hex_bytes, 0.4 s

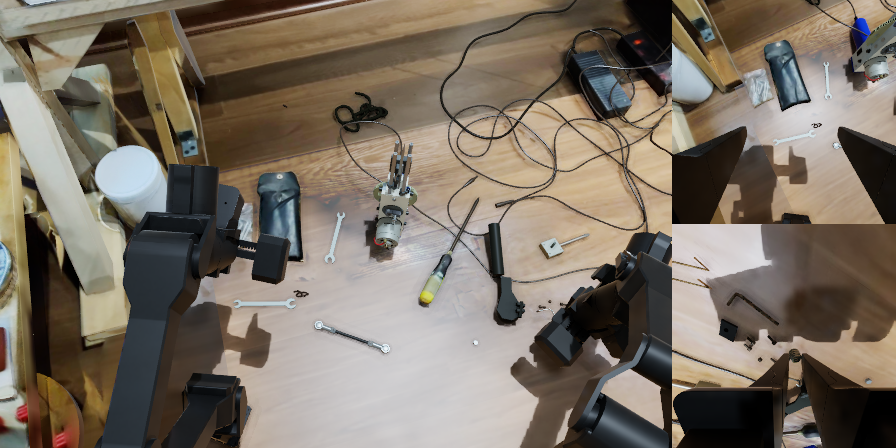R 379 858 273, -11 99 13, -74 0 -67, 10. L -154 692 337, 11 87 49, 98 0 -22, 86. Camera 910, -1 88 47, 100 1 0

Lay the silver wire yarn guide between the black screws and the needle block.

6F747D8D584E7F19BFEE6800800800800800800000
